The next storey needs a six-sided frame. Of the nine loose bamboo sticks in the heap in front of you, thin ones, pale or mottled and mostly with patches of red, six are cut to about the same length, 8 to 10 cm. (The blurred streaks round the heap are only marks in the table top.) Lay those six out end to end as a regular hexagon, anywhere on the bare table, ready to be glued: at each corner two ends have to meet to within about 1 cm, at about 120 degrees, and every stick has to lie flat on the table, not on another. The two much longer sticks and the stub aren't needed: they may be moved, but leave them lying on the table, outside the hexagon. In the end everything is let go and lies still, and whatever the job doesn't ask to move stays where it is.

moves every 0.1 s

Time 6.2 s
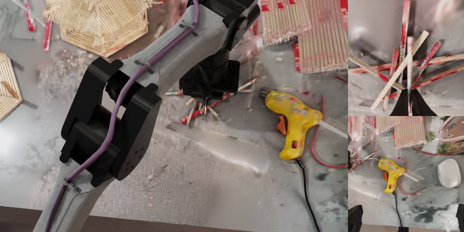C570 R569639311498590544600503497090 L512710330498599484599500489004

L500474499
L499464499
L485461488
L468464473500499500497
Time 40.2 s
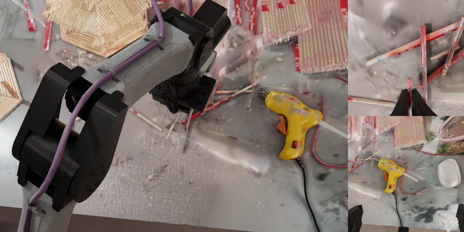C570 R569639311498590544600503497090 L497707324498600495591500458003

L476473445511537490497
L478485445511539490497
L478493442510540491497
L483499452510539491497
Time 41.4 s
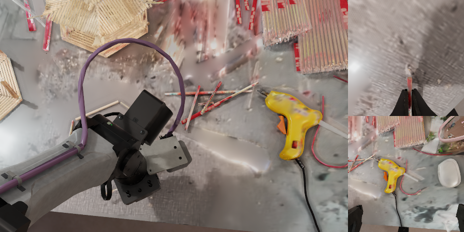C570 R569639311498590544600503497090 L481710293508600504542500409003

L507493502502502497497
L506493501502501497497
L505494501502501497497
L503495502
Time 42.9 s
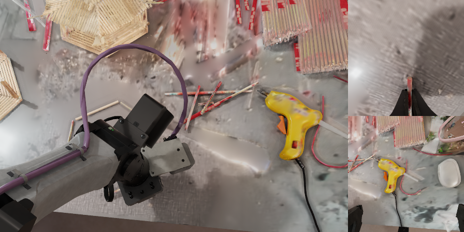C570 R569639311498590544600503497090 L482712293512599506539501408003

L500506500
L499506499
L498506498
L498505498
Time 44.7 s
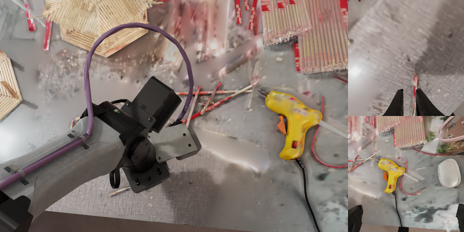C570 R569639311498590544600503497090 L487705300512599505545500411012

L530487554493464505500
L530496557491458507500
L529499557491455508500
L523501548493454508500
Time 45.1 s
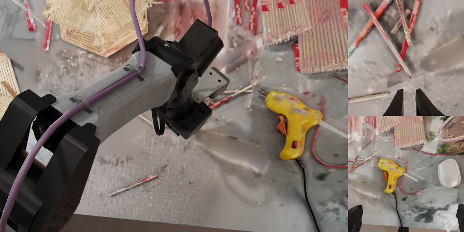C570 R569639311498590544600503497090 L502705321508600502574495433012

L516502539493455509500
L503505520493461509500
L496507508494467509500
L489505497495478508500
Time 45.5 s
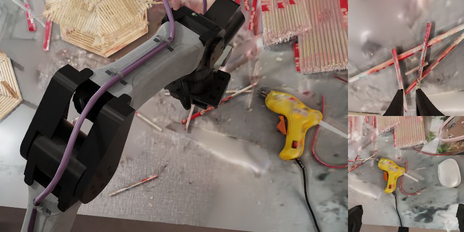C570 R569639311498590544600503497090 L507707329504600498592496462012

L489501497497486507500
L492498500499492505500
L494498502501495504500
L494498502501496503500
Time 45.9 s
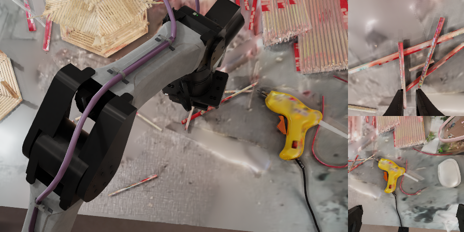C570 R569639311498590544600503497090 L506707328502600497595497469012

L494499502501497503500
L495499501500498503500
L496499501
L498499501
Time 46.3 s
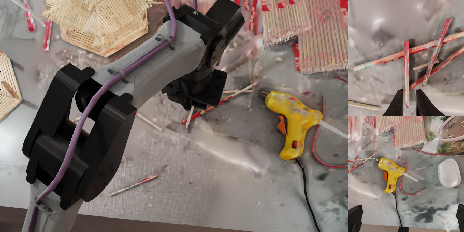C570 R569639311498590544600503497090 L505707329500600497596500471012

hold
hold
hold
hold
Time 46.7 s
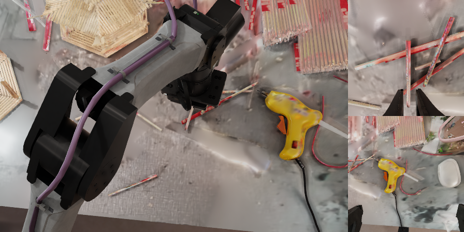C570 R569639311498590544600503497090 L505707328499600497596500471012

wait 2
L500503501
L500508501
L499512501501501499500
L499515501
L500516500
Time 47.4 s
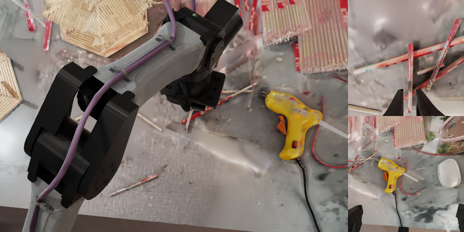C570 R569639311498590544600503497090 L504710329499600497596500472012

L501515501
L501512501
L501510500
L500508499
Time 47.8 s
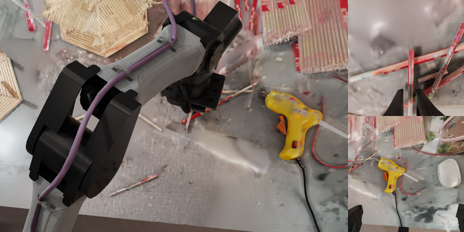C570 R569639311498590544600503497090 L505712329499600498596500472012

L500506499
L499506498
L499506498
L499506498
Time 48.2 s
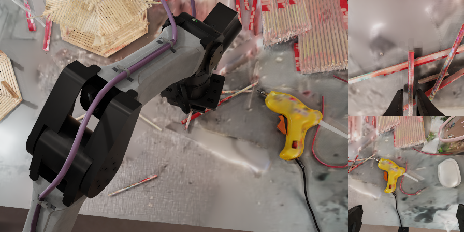C570 R569639311498590544600503497090 L505712329499600498596500471012

L500504499
L500502500
hold
hold
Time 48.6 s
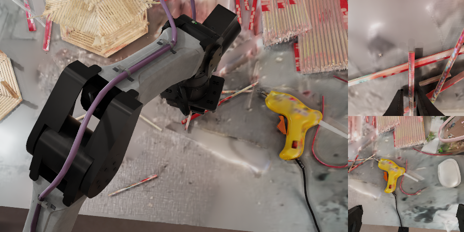C570 R569639311498590544600503497090 L504713329500600498596500471012

hold
hold
hold
L500500499500499500488
L500500499500499500488
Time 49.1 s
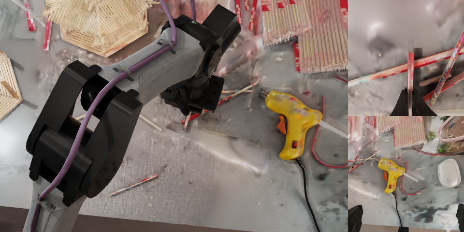C570 R569639311498590544600503497090 L504713329500600498596500470003

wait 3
L500493500
L501487500
L500480500
L500472500
L486466490501490500497
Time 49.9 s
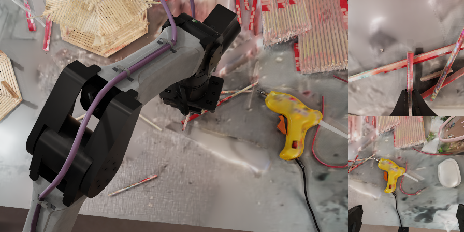C570 R569639311498590544600503497090 L504712328498600496596500471003

L473462481502480499497
L451464465502469499497
L440469460503462498497
L436478459504456498497
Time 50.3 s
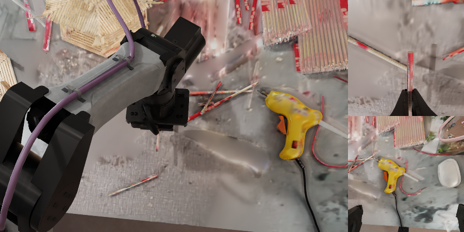C570 R569639311498590544600503497090 L486705314497600493600503500003

L437486461505452498497
L439493462506451498497
L439497461506451498497
L449503469506453498497
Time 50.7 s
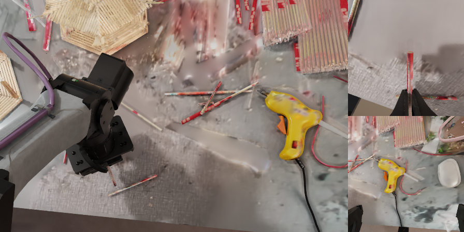C570 R569639311498590544600503497090 L464705298499600493588504548003

L459507477506456498497
L479510491505464498497
L492510499504471499497
L501504507505481498497
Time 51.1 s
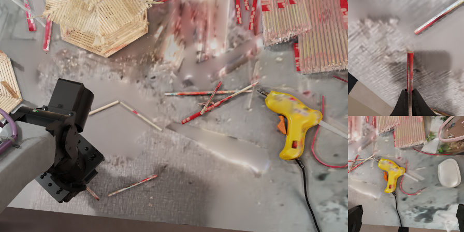C570 R569639311498590544600503497090 L455709292501600495565503576003

L503500509504489498497
L503498506503494499497
L502497504502497499497
L502497503
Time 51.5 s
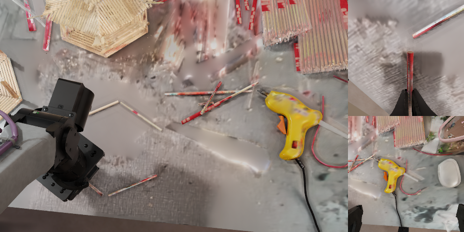C570 R569639311498590544600503497090 L455709294502600498560501580003

L502497502
L502497502
L501497502
L501497502
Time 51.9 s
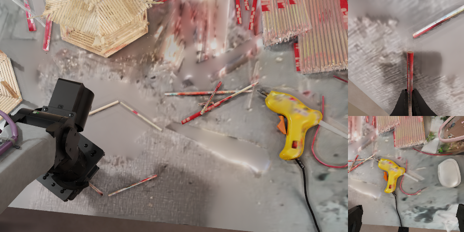C570 R569639311498590544600503497090 L455709294502600498559500581003

L501497502
L501498502
L501498502
L500498502
L500498501
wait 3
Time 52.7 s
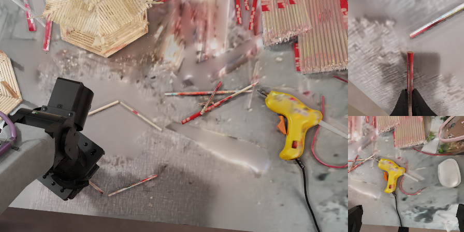C570 R569639311498590544600503497090 L456709294502600499559499581003

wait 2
L499505500
L499511500
L499514500
L499518499
L498518497
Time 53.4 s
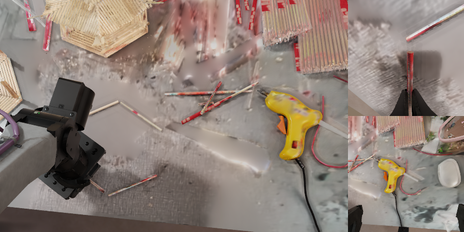C570 R569639311498590544600503497090 L456711295502600500559499581003

L498515497
L498511497
L498509497
L498508496
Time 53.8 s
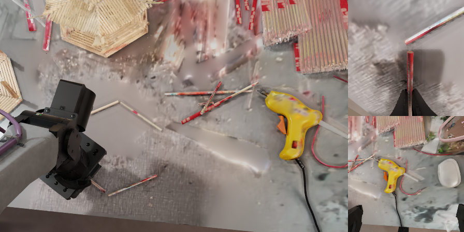C570 R569639311498590544600503497090 L456712296503600500559498581004

L498508495
L498508495
L498507495
L498504498499500501514
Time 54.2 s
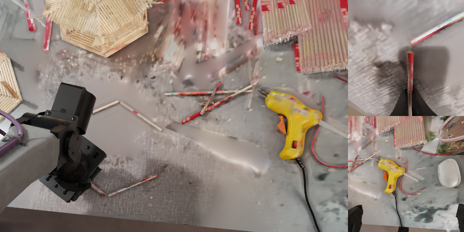C570 R569639311498590544600503497090 L455714294502600499559500580005

L499502500500500500513
L500501500500500500510
L500500500
hold
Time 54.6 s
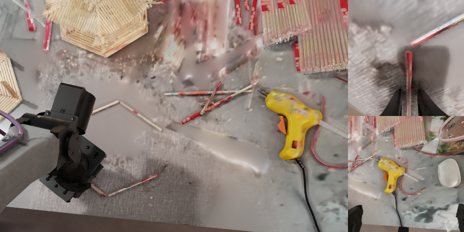C570 R569639311498590544600503497090 L455714295502600499559499580016

hold
L500494499
L500489499
L500481499
L500474501
L515471513501510500495
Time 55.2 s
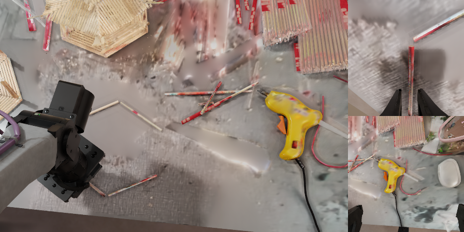C570 R569639311498590544600503497090 L455710294502600498560500580015

L529472521500519500495
L548479532499530501500
L559486536498537502500
L563492538497542502500
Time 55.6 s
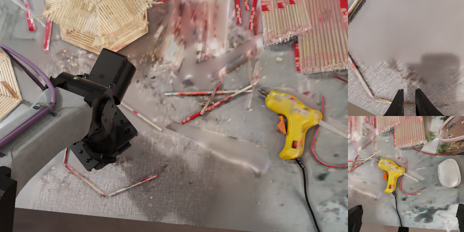C570 R569639311498590544600503497090 L471705306502600498581499559011

L563493539498544502500
L562494540498547502500
L562495539498549502500
L562497538497550502500
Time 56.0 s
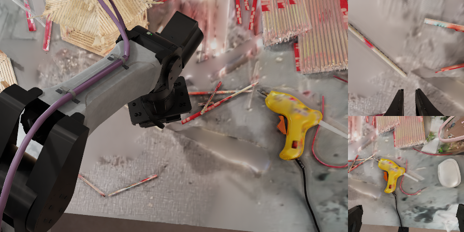C570 R569639311498590544600503497090 L494704322501600498599499516011

L561499537497550502500
L552500529497548503500
L542502521496546503500
L523504507495539504500
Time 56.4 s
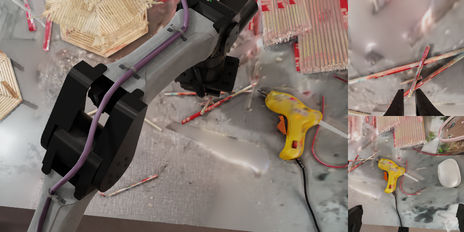C570 R569639311498590544600503497090 L512706335501600499595498470011

L510506500495532504500
L499504493496521504500
L499501494497513503500
L501499496499507502500
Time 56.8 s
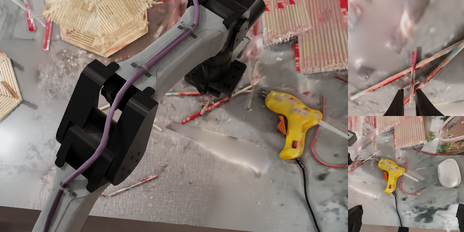C570 R569639311498590544600503497090 L513707334498600495587499452011

L502499497499504501500
L502499498
L502499498
L503499499
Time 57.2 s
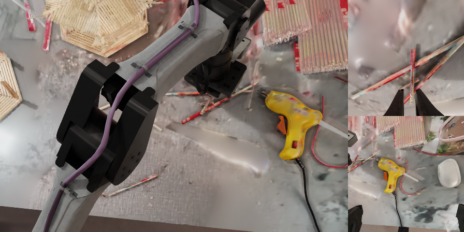C570 R569639311498590544600503497090 L513707334498600495586499449011

L502500499
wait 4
L500504500
L500508500
L501512499500500500500
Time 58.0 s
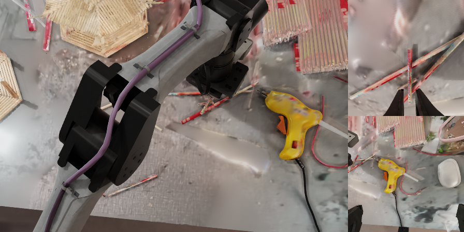C570 R569639311498590544600503497090 L513707334497600494586500449011

L501515499
L501516499
L502515500
L502512501
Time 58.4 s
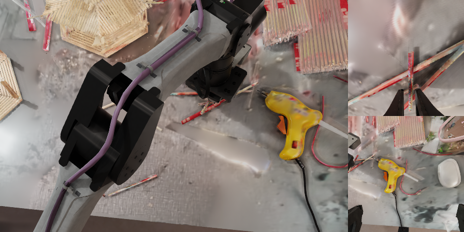C570 R569639311498590544600503497090 L513711333497600494586500449011

L502509501
L502507501
L502505501
L502505501
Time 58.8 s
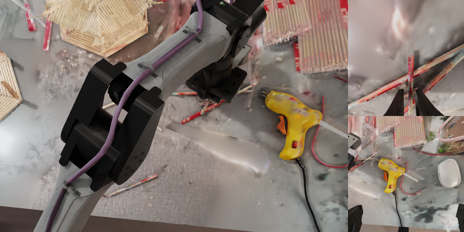C570 R569639311498590544600503497090 L513712333497600494586500449011

L502505500
L501505500
L501504500
L501502500
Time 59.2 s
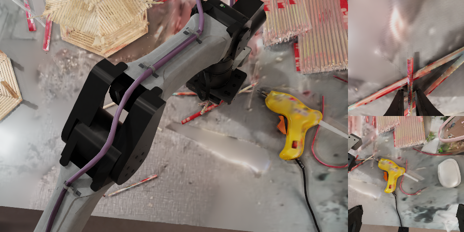C570 R569639311498590544600503497090 L513713333497600494586500449011

hold
hold
hold
hold
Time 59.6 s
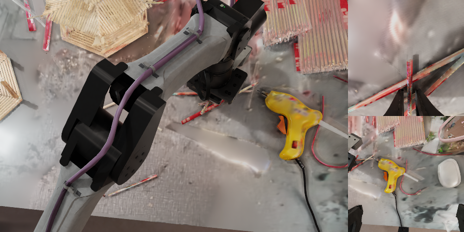C570 R569639311498590544600503497090 L514713334497600495586500449011

L500500499500501501489
L500500499500501501489
hold
hold
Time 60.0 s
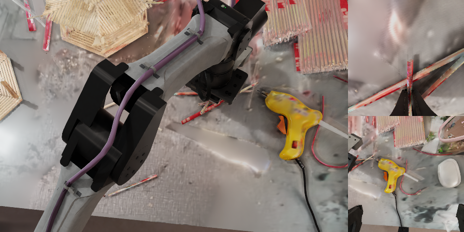C570 R569639311498590544600503497090 L514713334497600495586500448004

hold
L499494500
L499488500
L499481500
L500475501
L487470486501494499497
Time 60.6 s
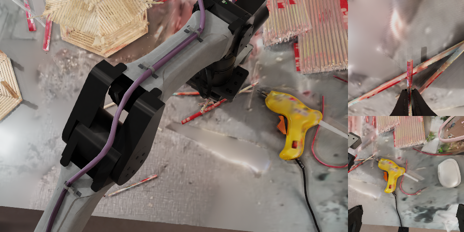C570 R569639311498590544600503497090 L513710333496600494586500448004

L472467470502488499497
L453470448503481499497
L448469446508476495497
L457482457512473493497
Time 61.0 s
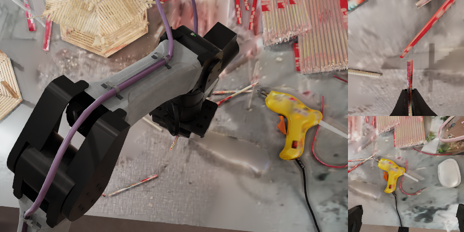C570 R569639311498590544600503497090 L496706311492599488592503461004

L468497471513472493497
L486508493512475493497
L497511506510478494497
L505503515509485494497
